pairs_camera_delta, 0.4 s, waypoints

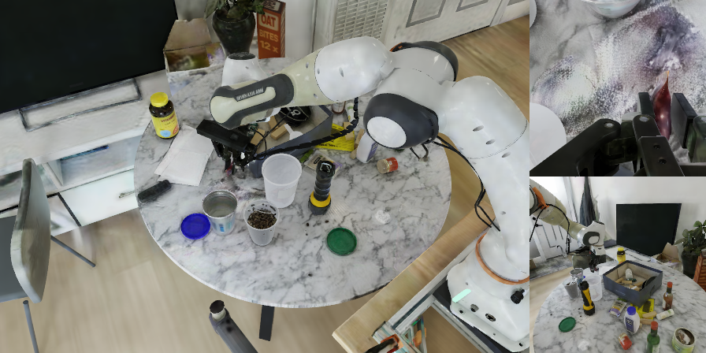R -98 -24 1241, -12 78 61, -87 -37 31, 20. Camera 1091, 0 -61 -79

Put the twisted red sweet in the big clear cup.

position x=+72 y=-38 z=-67 rotation rx=+7.4 ry=+3.7 rz=-2.4 grip=-20
